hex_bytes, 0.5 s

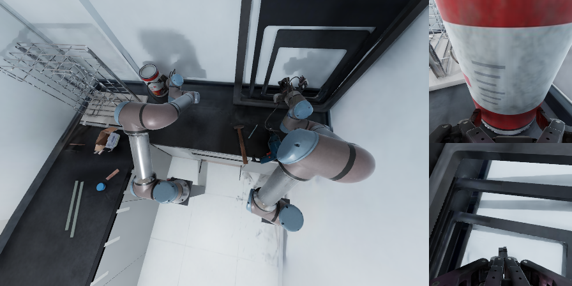R 353 715 627, -7 39 92, -13 -92 38, 0. L -519 897 806, -67 65 37, 48 0 88, 87. Camera 954, -9 94 32, 100 9 0

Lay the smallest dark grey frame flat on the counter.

8298049727737B78EAFF37CD81A67D80080080000A
